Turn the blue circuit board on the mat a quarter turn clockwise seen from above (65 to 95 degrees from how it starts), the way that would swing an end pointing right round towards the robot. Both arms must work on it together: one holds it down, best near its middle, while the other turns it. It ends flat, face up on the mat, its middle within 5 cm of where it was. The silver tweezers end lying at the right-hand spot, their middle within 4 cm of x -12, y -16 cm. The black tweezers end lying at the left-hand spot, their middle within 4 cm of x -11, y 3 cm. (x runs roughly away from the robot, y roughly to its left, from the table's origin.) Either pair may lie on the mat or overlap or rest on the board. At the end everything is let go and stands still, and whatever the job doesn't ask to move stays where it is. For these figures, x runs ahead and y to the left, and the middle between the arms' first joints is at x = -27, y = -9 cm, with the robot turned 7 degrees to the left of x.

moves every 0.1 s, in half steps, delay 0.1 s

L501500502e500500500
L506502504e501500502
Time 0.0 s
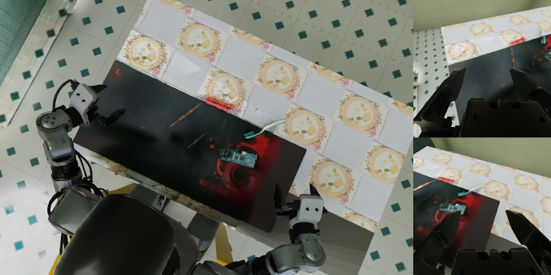C585 R559672236504560580600501494082e521660179 L438675295563557553566497425082e416664230

L511502506500498496500e503502503
L520502511501498493500e506502504
L528504513500498491500e507504506
L534508515500496491500e508504507
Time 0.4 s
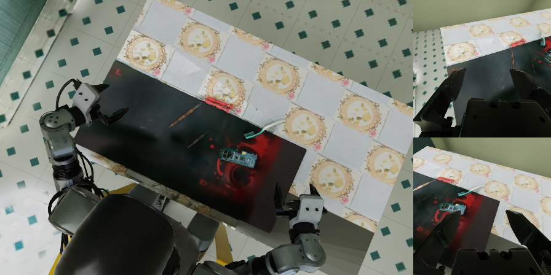C585 R559672236504560580600501494082e521660179 L441676296563556553566496425082e417664231

L541510517499496489500e510504508
L547510516499496487500e513506509
L553512515496496486500e514506511
L557514513494494487500e514506511
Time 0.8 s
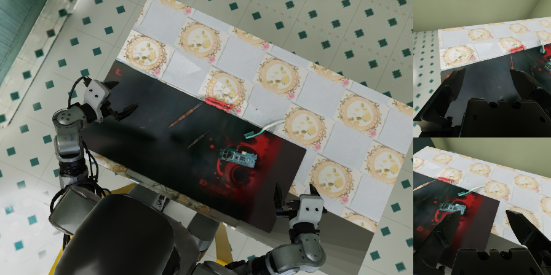C585 R559672236504560580600501494082e521660179 L447677299565552555568492428082e418665232

L562518511492494488500e515506513
L566520505491494489500e517506512
L569522501489496490500e517506514
L573524495486496493500e520506515
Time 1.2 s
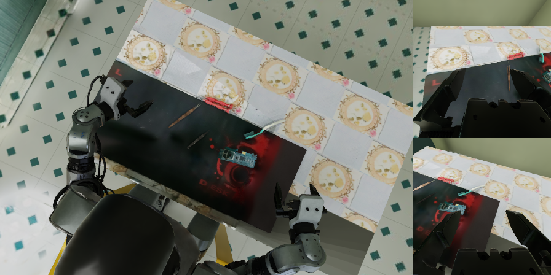C585 R559672236504560580600501494082e521660179 L457681301565551557572485432082e421666234

L575526490485498496500e520506515
L575528481483500497500e520506515
L576530474482500499500e521504512
L575530468481502502500e522504514
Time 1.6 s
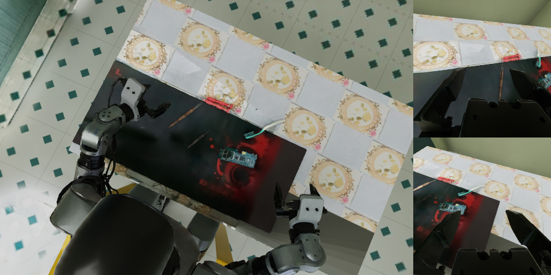C585 R559672236504560580600501494082e521660179 L469686300564555554573478436082e424667236

L573530462483504506500e522504514
L568530456484506509500e522504514
L565528450485508511500e524502513
L561524446487510515500e524502513
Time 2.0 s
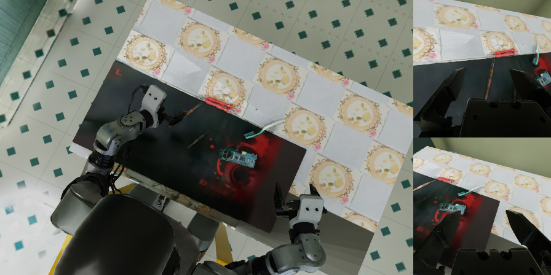C585 R559672236504560580600501494082e521660179 L480691294561563548574476438082e428667239

L556522444488512517500e523502516
L548520443489514518500e522500514
L542518443491514519500e521500512
L538516443493514519500e520500511
